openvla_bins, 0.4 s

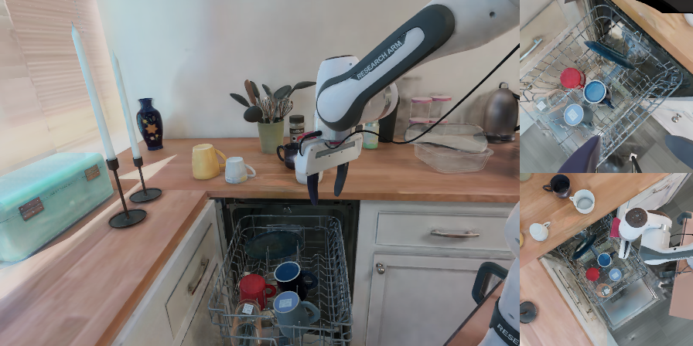R 175 58 787, 1 91 41, 81 -25 54, 82. Camera 446, -6 -92 -38

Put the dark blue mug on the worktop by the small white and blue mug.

121 161 143 124 87 103 135
